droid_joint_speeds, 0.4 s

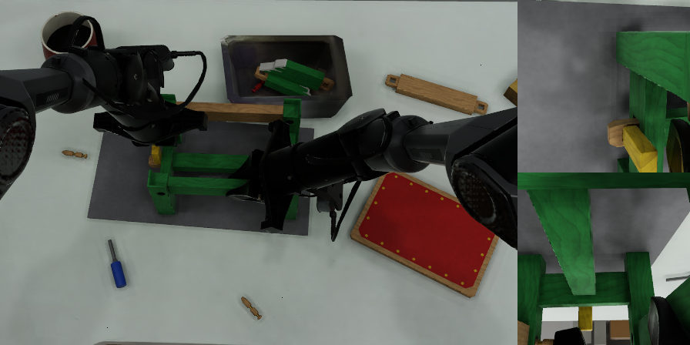R joints 31 143 -77 89 33 45, 335 57 88, 5 69 -72, -100 5 -1, 14. L joints -16 132 -75 -11 27 -5, 407 156 92, 18 -19 -97, -6 -98 18, 6. Camera -23 23 955, 40 1 -92, 2 -100 0

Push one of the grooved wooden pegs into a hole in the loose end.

[0.00, 0.00, 0.00, -0.02, 0.00, 0.02, 1.00, 0.00, 0.00, -0.01, 0.00, 0.00, 0.00, 0.98]
